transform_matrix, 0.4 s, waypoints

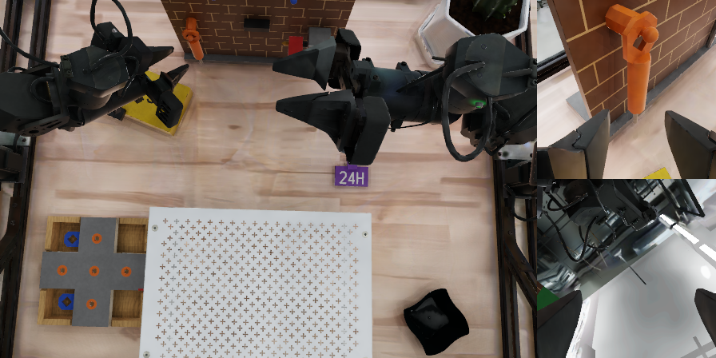R 49 -26 318, 2 99 12, -79 -6 61, 75. L 170 149 94, 60 -62 -50, -71 -70 0, 34. Camera -116 -12 742, 14 0 -99, 3 -100 0
right matrix: -0.612 -0.790 0.022 0.049 0.106 -0.055 0.993 -0.026 -0.783 0.610 0.118 0.318; gripper: 0.075
left matrix: 0.352 -0.715 0.605 0.170 -0.360 -0.699 -0.617 0.149 0.864 -0.001 -0.503 0.094; gripper: 0.034

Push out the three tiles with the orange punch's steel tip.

right matrix: -0.612 -0.791 0.021 0.049 0.106 -0.055 0.993 -0.026 -0.784 0.610 0.118 0.318; gripper: 0.076
left matrix: 0.343 -0.715 0.609 0.192 -0.353 -0.699 -0.622 0.125 0.870 -0.002 -0.492 0.076
